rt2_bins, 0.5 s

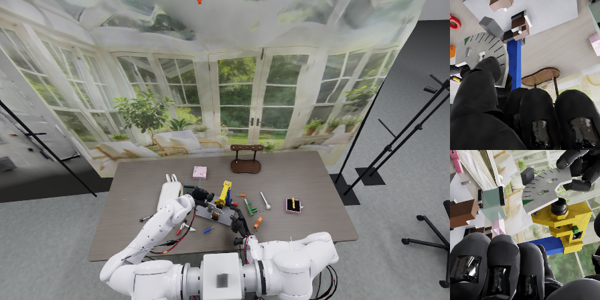R 338 -43 185, 44 73 51, -80 6 60, 73, tips -46 -106 209, -32 -196 207, -10 -118 108, 4 -116 106, 15 -113 97. L 388 60 245, -20 -45 -87, 93 -35 -3, 2, tips -3 151 192, 1 147 175, -8 128 111, 4 125 96, 20 119 86. Camera -103 -8 1268, 65 -3 -76, -5 -100 -1

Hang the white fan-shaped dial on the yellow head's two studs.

0 128 128 128 128 128 128 60 128 128 128 128 128 128 128 128 128 128 128 128 128 128 128 138 124 124 130 126 128 255 128 128 128 128 128 128 128 128 128 128 128 128 128 128 128
